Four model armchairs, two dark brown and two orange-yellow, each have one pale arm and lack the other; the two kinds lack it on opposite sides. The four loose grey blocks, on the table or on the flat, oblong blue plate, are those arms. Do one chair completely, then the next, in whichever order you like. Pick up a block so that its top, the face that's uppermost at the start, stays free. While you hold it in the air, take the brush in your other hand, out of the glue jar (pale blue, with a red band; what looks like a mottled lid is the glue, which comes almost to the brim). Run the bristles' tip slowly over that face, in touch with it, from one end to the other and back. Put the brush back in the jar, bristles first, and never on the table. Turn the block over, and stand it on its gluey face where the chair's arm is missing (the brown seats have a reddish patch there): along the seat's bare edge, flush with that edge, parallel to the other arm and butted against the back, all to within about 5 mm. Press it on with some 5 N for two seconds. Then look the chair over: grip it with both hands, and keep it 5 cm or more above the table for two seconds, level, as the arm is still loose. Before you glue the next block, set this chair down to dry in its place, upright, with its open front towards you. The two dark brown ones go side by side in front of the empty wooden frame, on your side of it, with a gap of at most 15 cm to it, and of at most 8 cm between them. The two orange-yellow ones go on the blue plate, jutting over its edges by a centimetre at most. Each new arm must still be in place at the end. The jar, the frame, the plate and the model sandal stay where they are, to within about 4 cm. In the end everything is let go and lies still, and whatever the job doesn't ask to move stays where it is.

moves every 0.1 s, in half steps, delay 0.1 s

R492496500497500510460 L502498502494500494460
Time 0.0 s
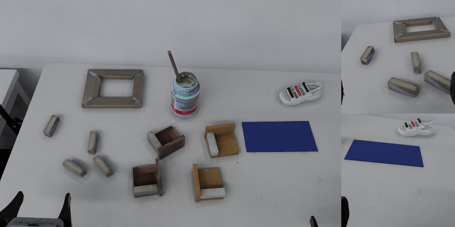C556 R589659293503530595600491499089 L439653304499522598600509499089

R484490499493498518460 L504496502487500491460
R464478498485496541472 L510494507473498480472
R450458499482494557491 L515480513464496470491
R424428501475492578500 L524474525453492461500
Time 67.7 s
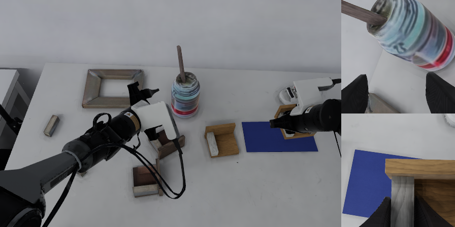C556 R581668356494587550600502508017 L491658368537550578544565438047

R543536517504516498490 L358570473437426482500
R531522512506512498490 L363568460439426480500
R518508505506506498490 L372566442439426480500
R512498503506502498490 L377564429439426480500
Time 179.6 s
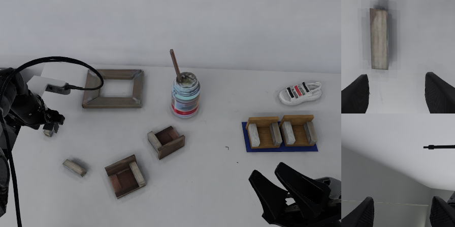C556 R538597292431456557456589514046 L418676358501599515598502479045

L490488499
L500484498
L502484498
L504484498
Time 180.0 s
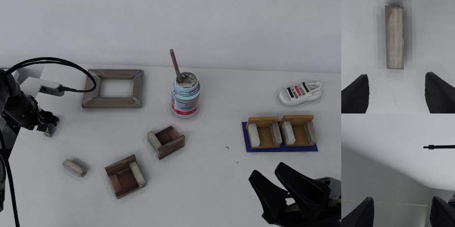C556 R538597292431456557456589514046 L417676358501599516598502478045

L504484498
L504484498
L504484496
L504484498
L502484498
L502484496
L502484496
L504486496
L504486496
L504486496
L504486496
L504486496
L502486496
L502488496
L502492496
L502494496
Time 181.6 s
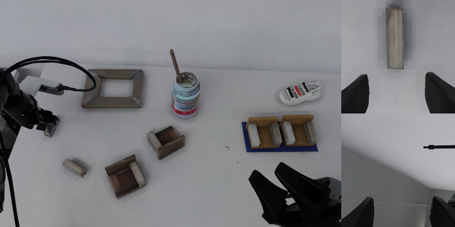C556 R538597292431456557456589514046 L417675359501599517598503478045

L502494496
L502496496
hold
hold
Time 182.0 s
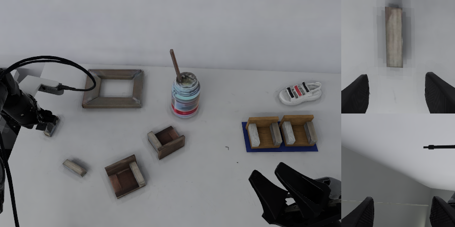C556 R538597292431456557456589514046 L417674358501599517598503478045

hold
L502512502498502498500
L502524506
L503544510
L501564514496502498500
L501572516
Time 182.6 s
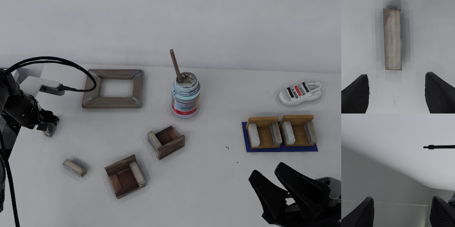C556 R538597292431456557456589514046 L417678360502599517597502477045

L503574514
L505558510
L504544506
L504530502
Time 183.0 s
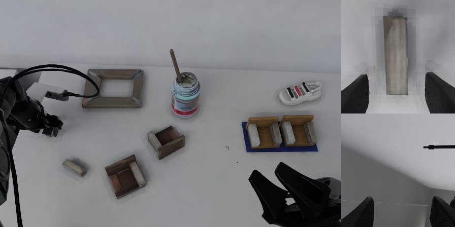C556 R538597292431456557456589514046 L417686361502599516597501477045

L504520500
L504516500498502500460
L504516498498502500460
L504516498498502500469
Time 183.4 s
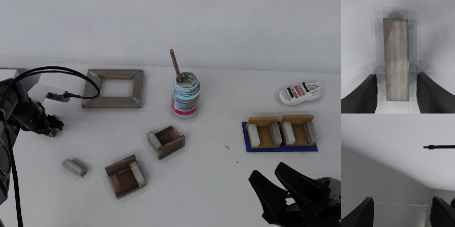C556 R538597292431456557456589514046 L417686361502599516597501477017

L504516498498500500485
L504516498498500500485
L504516498498500500485
L504502500
L502488500
L516468503502500498490
L526448506
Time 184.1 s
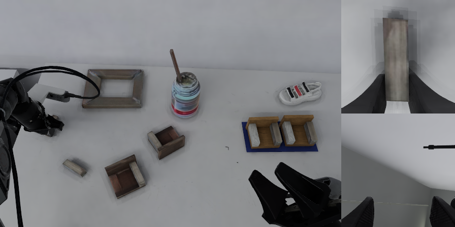C556 R538597292431456557456589514046 L417686361503599515597501476017

L559426514510496493490
L585414521515494489490
L618412523519494483490
L640414525523494479490
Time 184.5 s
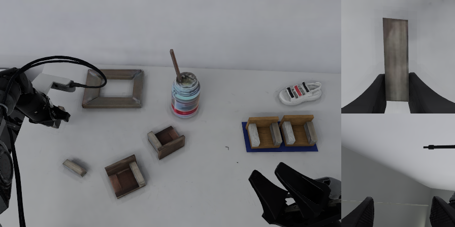C556 R538597292431456557456589514046 L429674364507597522597498478016

L651414517522492473490
L657412508520492471490
L656412496518492467490
L653414486516494467490
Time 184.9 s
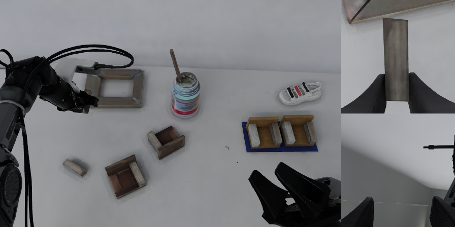C556 R538597292431456557456589514046 L453659365519593532597487479016

L651414475514494463490
L648414467512496463490
L646414457510496461490
L641414451508496459490
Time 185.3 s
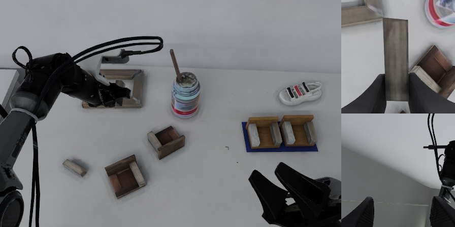C556 R538597292431456557456589514046 L477645358535586537593472478016

L637412439503498458490
L632412434501500456490
L626410424499500456490
L621410416495502456490
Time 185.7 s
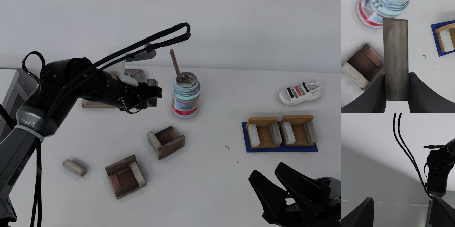C556 R538597292431456557456589514046 L496633348550578537587456477016

L610410407493502454490
L604410401489504455490
L596408394487506455490
L589408390483508455490
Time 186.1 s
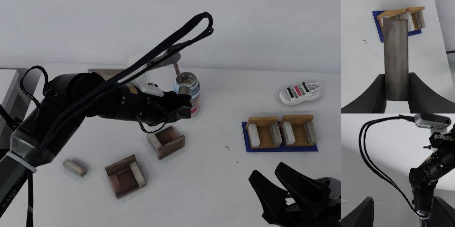C556 R538597292431456557456589514046 L515617327569566530573436475016

L577408383479508455490
L569410380477510455490
L555418388475510459490
L546426401476510463490
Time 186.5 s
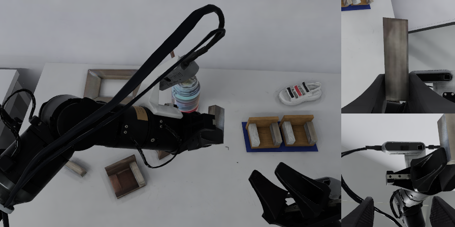C556 R538597292431456557456589514046 L524602305583553517556420477016

L536444432480506471490
L529460456483502479490
L525478486487498485490
L522490507491496489490
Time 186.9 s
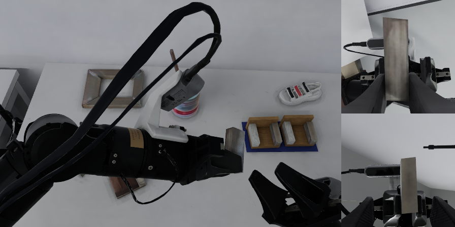C556 R538597292431456557456589514046 L526595293588546509547414481016

L521494517493494490490
L521496519496494492490
L521496521496494492490
L521496521496494492490
